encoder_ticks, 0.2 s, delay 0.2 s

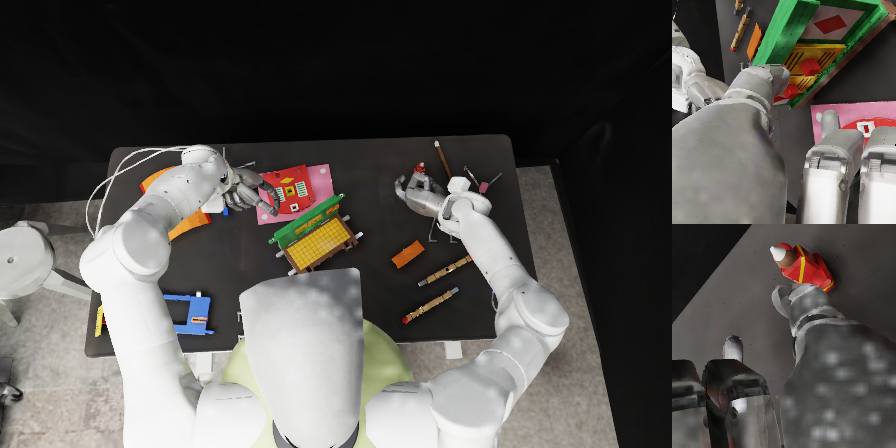R joints 53 -45 19 59 129 -40 -17, 595 -266 67, 94 7 -33, 7 -100 -1, 40, tips -44 -68 202, -41 -117 200, -20 -74 103, 1 -77 96, 20 -84 87. L joints 106 -21 -61 58 -12 40 7, 482 109 132, -61 -58 -54, 64 4 -76, 41, tips -47 69 201, -46 119 201, -20 74 102, 0 76 96, 18 82 86. Camera 58 -20 1217, 33 -2 -94, -3 -100 1
2652,1531,2267,2721,3518,1597,1849,40,-44,-68,202,-41,-117,200,-20,-74,103,1,-77,96,20,-84,87,3256,1805,1358,2712,1914,2504,2128,41,-47,69,201,-46,119,201,-20,74,102,0,76,96,18,82,86

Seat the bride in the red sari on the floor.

2656,1545,2270,2685,3523,1593,1847,39,-44,-68,202,-41,-117,200,-20,-74,103,1,-77,96,20,-84,87,3256,1805,1358,2712,1914,2504,2128,40,-47,69,201,-46,120,202,-20,74,102,0,76,96,18,82,86
